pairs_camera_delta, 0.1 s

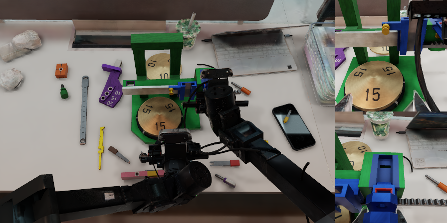R 121 -56 796, -4 -50 87, 100 -3 3, 26. L 14 62 758, -4 -71 70, 100 -4 2, 55. Camera 862, 1 -48 -88

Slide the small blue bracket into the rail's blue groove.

R: position x=+0 y=-7 z=+1 rotation rx=+0.6 ry=+0.1 rz=-0.1 grip=-14 | L: position x=+0 y=+0 z=+0 rotation rx=-0.1 ry=+0.0 rz=+0.0 grip=-1
